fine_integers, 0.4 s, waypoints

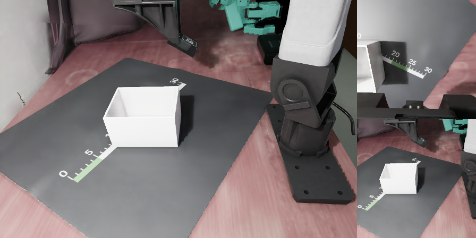R 195 -165 123, 2 -2 -100, -3 -100 2, 26. Camera 146 292 294, 10 -77 -62, -99 -7 -7
19467,-16497,12345,31254,-542,354,2603

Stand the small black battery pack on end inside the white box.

24143,-11593,17650,29371,-865,10223,0
